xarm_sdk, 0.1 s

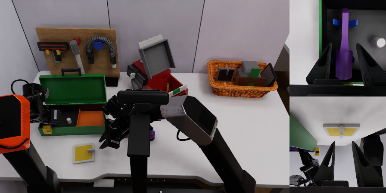R 158 162 60, -11 63 -77, -98 -18 0, 27. L 276 387 45, 53 4 -85, 9 -100 0, 39. Camera -385 -19 859, 70 2 -71, 3 -100 0
right.set_servo_cartesian([158.3, 161.9, 60.3, -179.7, 39.6, -79.3])
right.set_gripper_position(247)
left.set_servo_cartesian([276.4, 386.9, 45.3, 179.7, -32.0, 5.3])
left.set_gripper_position(363)

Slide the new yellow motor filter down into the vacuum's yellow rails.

right.set_servo_cartesian([158.3, 161.9, 60.3, -179.8, 39.6, -79.3])
right.set_gripper_position(257)
left.set_servo_cartesian([275.9, 386.1, 48.3, 179.6, -32.1, 4.9])
left.set_gripper_position(367)
